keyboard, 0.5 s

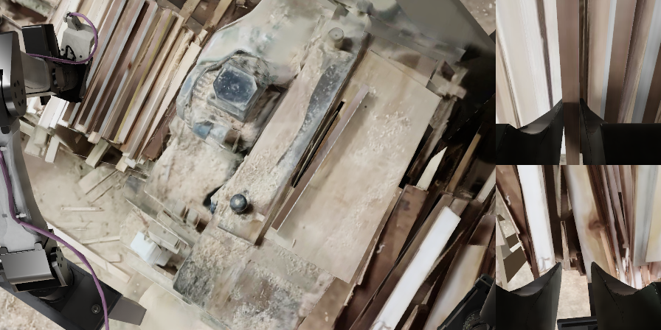R 308 879 39, 31 86 41, 79 0 -61, 29. L -365 1213 546, 15 86 48, 93 4 -36, 15. Camera 1392, 0 96 29, 100 0 0

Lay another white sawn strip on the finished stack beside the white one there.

R> a3 f6 w5 z26 L> a5 r43 w22 i5 q1 j1 z20
